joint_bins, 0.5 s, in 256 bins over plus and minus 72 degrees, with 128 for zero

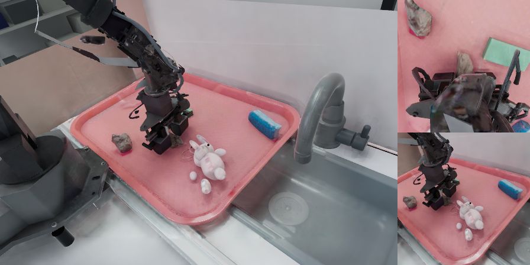R joints -13 1 53 0 36 -112, 194 -45 21, 1 0 -100, 99 15 1, 24. Camera 4 -359 316, 49 60 -64, 68 -72 -16

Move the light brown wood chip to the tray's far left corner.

128 115 126 128 143 128 0
